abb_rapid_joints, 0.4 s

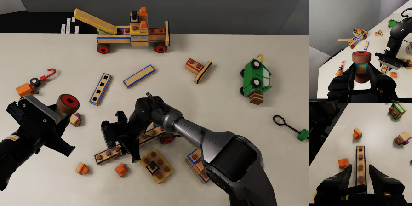R joints 47 125 -90 38 55 -85, 244 110 57, -21 45 -87, 93 36 -4, 47. L joints 3 50 -48 -23 42 49, 258 222 287, 77 -30 -57, -53 -79 -30, 31. Camera 9 5 865, 43 -1 -90, 0 -100 1
T_ROB_R: MoveAbsJ [46.8,125.3,-90.3,37.7,55.5,-84.7], vmax, fine, tool0;
T_ROB_R: g_MoveTo 46.6;
T_ROB_L: MoveAbsJ [2.8,49.6,-48.4,-23.0,42.3,49.2], vmax, fine, tool0;
T_ROB_L: g_MoveTo 31.0;

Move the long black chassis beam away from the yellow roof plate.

T_ROB_R: MoveAbsJ [47.8,126.2,-90.4,38.1,53.8,-85.9], vmax, fine, tool0;
T_ROB_R: g_MoveTo 46.2;
T_ROB_L: g_MoveTo 18.3;
